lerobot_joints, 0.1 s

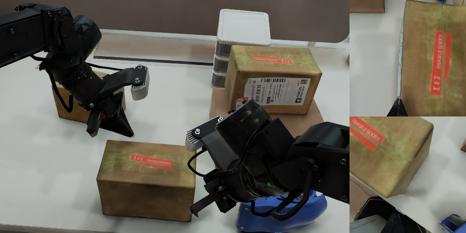R joints 50 76 57 -37 5 10, 233 -50 132, 41 36 -84, 62 -79 -4, 0. L joints -15 110 96 -69 35 70, 348 105 138, -7 -59 -81, -99 -2 11, 0. Camera -117 10 623, 73 1 -69, 5 -100 3
{"right_j1.pos": 50.4, "right_j2.pos": 76.2, "right_j3.pos": 57.0, "right_j4.pos": -36.7, "right_j5.pos": 4.8, "right_j6.pos": 9.5, "right_grip.pos": 0, "left_j1.pos": -15.4, "left_j2.pos": 109.6, "left_j3.pos": 96.2, "left_j4.pos": -68.5, "left_j5.pos": 35.2, "left_j6.pos": 69.6, "left_grip.pos": 0}

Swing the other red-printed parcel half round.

{"right_j1.pos": 51.6, "right_j2.pos": 76.3, "right_j3.pos": 57.6, "right_j4.pos": -34.0, "right_j5.pos": 6.3, "right_j6.pos": 10.5, "right_grip.pos": 0, "left_j1.pos": -14.8, "left_j2.pos": 112.1, "left_j3.pos": 99.3, "left_j4.pos": -71.3, "left_j5.pos": 37.1, "left_j6.pos": 72.7, "left_grip.pos": 0}
